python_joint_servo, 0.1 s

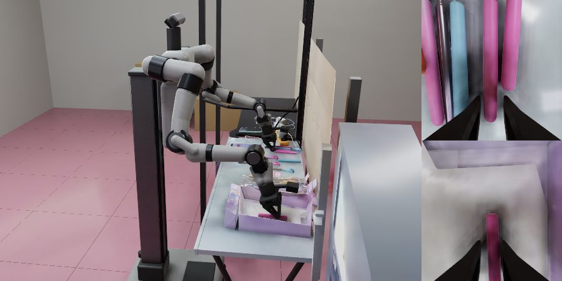R joints 9 30 13 -105 30 70 0, 468 -374 41, 38 -4 -93, -13 -99 -1, 21. L joints -3 44 -8 -92 36 58 -6, 475 364 14, 30 -3 -95, -11 -99 0, 23. Torso joints 685. Base. Camera 371 -1763 828, -10 93 -34, 99 11 0
right.servo_j([0.157, 0.524, 0.235, -1.837, 0.516, 1.228, -0.002])
right.gripper.move(0.021)
left.servo_j([-0.045, 0.775, -0.147, -1.603, 0.628, 1.018, -0.108])
left.gripper.move(0.023)
torso.move(0.685)
base.move(0.000, 0.000, 0.000)

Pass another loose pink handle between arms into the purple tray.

right.servo_j([0.155, 0.524, 0.235, -1.837, 0.516, 1.228, -0.002])
left.servo_j([-0.048, 0.775, -0.152, -1.601, 0.624, 1.014, -0.119])
left.gripper.move(0.017)
